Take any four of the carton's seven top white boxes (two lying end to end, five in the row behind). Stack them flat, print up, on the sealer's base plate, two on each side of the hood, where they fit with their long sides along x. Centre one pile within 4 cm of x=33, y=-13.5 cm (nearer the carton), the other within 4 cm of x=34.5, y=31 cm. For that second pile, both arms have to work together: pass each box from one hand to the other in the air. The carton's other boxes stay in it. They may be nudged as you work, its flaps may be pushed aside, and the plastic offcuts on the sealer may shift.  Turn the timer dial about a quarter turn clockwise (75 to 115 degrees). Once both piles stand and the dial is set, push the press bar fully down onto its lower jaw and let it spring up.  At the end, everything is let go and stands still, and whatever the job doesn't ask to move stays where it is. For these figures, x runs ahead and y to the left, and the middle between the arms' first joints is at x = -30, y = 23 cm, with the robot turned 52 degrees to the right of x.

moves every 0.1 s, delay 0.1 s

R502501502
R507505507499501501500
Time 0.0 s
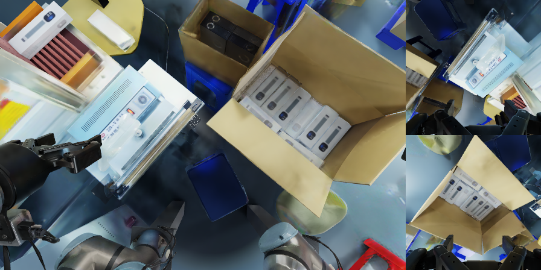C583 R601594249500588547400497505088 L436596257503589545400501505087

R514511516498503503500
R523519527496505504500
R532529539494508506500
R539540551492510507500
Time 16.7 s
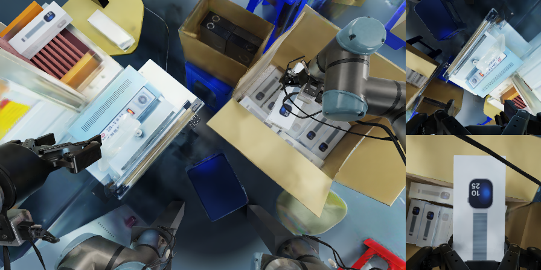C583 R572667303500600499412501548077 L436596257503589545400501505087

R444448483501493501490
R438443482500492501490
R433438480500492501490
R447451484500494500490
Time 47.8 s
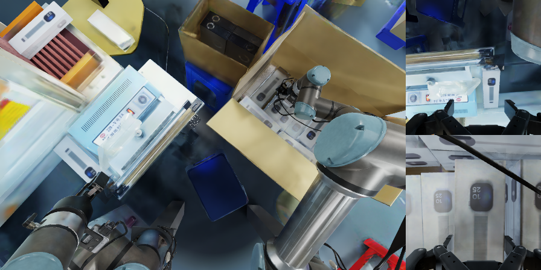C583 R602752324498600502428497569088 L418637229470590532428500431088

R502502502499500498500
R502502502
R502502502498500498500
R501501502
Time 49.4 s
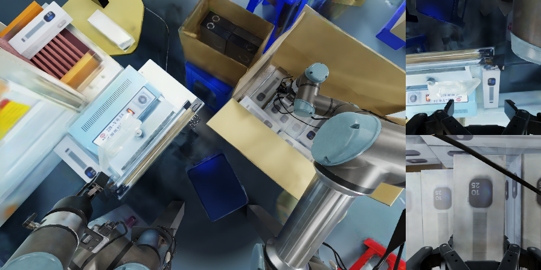C583 R602753325500600500428501569077 L418637229470590532428500431088

R500500500500501500485
R500490499500501500485
R499479499
R499460498
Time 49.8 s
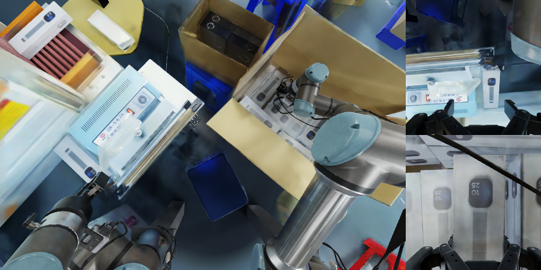C583 R602752324500600499428501570077 L418637229470590532428500431088

R498443498
R496430497501499500490
R494422495
R490416493501496500490
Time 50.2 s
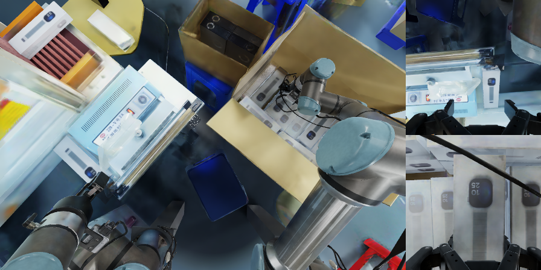C583 R602741324500600499428501570077 L418637229470590532428500431088

R486411490501494500490
R488431492500494500490
R486429490500493500490
R485427489500493500490
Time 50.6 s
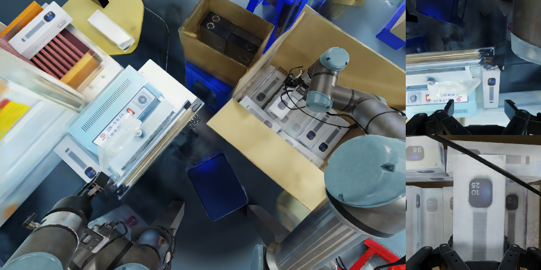C583 R599722322500600500426500567077 L418637229470590532428500431088

R481420487500492500490
R478414485500491500490
R482432488501493500490
R476434485501492500490
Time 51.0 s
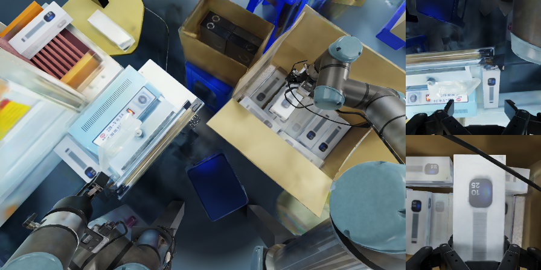C583 R595704319500600499422501562077 L418637229470590532428500431088

R471435483501492500490
R461433479500492500490
R452430476500491500490
R445430474500491500490
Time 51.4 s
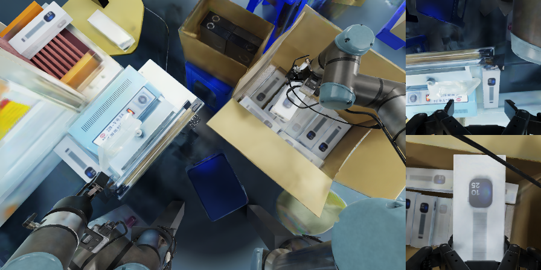C583 R588689315500600500418500557077 L418637229470590532428500431088

R456447479500493500490
R453448478500493500490
R451447477500493500490
R445443474500492500490
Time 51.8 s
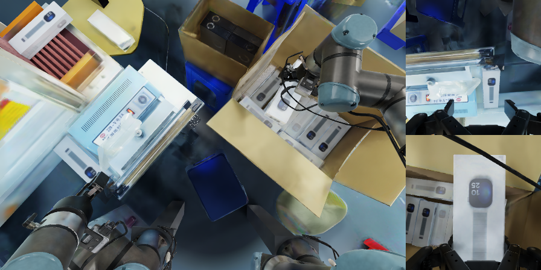C583 R577675310500600499414500552077 L418637229470590532428500431088

R441438472501492500490
R454451478501493500490
R452449478501493500490
R451447477501493500490
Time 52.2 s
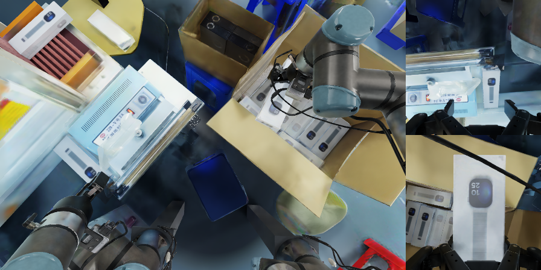C583 R564662304500600499411500546077 L418637229470590532428500431088

R445442475500492500490
R440437472500492500490
R453450478500494500490
R452449477501494500490
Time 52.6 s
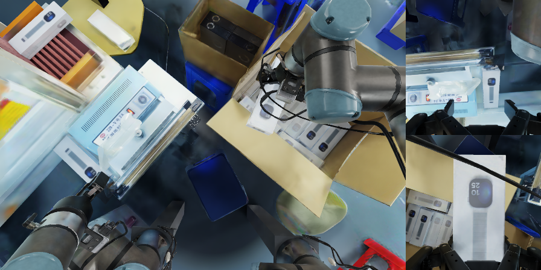C583 R551649299500600499409500541077 L418637229470590532428500431088

R466463484501495500490
R477474489501497500490
R486484493
R493490496
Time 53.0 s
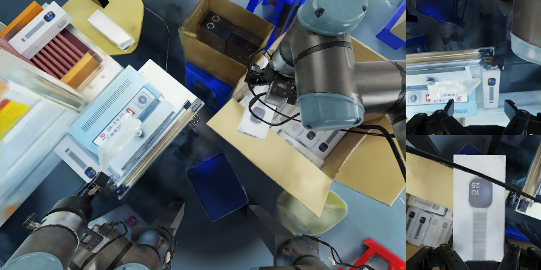C583 R542640294500600500407500537077 L418637229470590532428500431088

R497494498
R499496499
R500497500
hold
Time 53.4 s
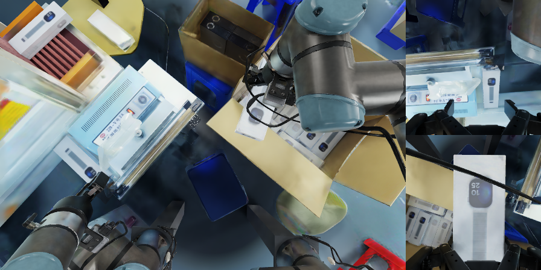C583 R541639294500600500407500537077 L418637229470590532428500431088

hold
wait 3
L506498505499503500500
L522491517499509500500
L547482535498518499500
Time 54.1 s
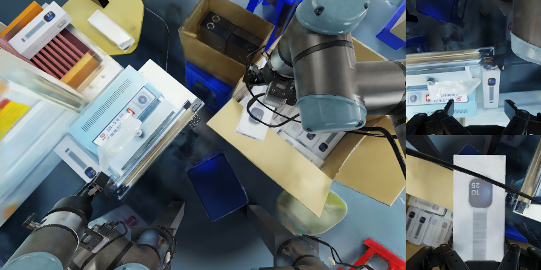C583 R541638294500600500407500536077 L418637229470590532428500431088

L579472555498528499500
L614466573498538498500
L598472561498532499500
L624472567499538499500
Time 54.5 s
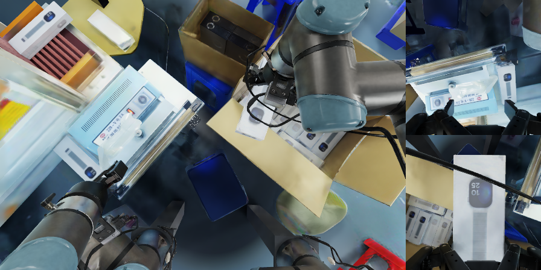C583 R541638294500600500407500536077 L434631240477591536415500447088

L595481549499529499500
L624482555500536499500
L596488541500528499500
L628490546500535499500
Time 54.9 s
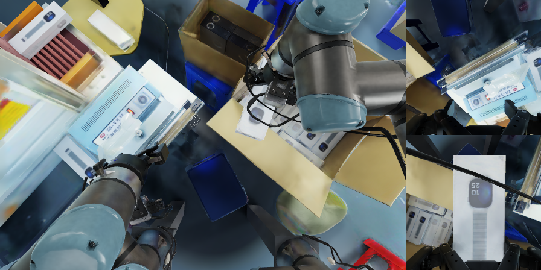C583 R541638294500600500407500536077 L460625254489591540404500473088

L599493534500527500500
L628497536501534500500
L598499526501526500500
L620503525502531500500
